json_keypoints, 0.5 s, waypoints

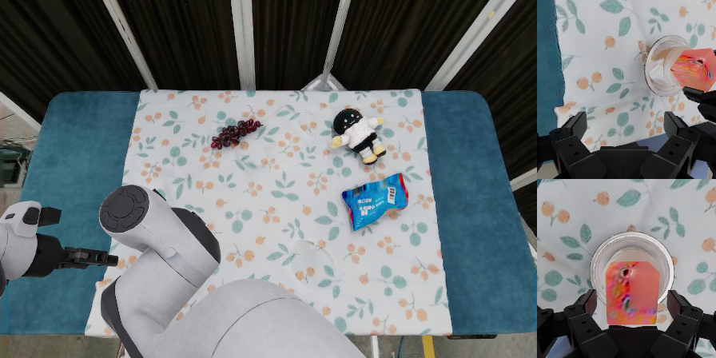R 357 207 123, 1 1 -100, 77 -64 0, 78. L 304 369 161, 3 -41 -91, 8 -91 41, 85. Camera 253 5 865, 36 2 -93, 7 -100 0
{"right": {"points": [356.7, 205.6, 243.3, 319.9, 238.2, 123.4, 394.8, 175.4, 123.2]}, "left": {"points": [300.2, 418.2, 269.8, 308.4, 321.0, 182.3, 299.7, 416.1, 138.8]}}

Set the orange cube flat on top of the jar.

{"right": {"points": [355.7, 185.3, 298.4, 317.3, 220.6, 179.7, 392.6, 157.6, 177.3]}}
